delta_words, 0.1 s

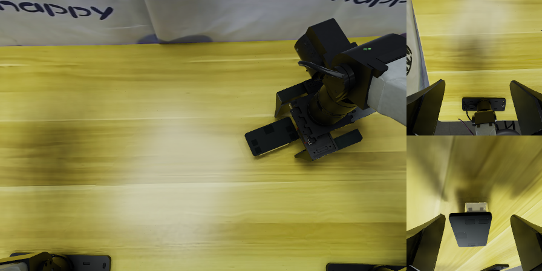R 165 565 141, 2 100 -3, 36 -4 -93, 87. L -330 298 145, 1 88 48, 100 0 -2, 87. Camera 605, -2 97 23, 100 2 0

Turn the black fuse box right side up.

R left 3 away 8 tipaway 2 tipleft 1
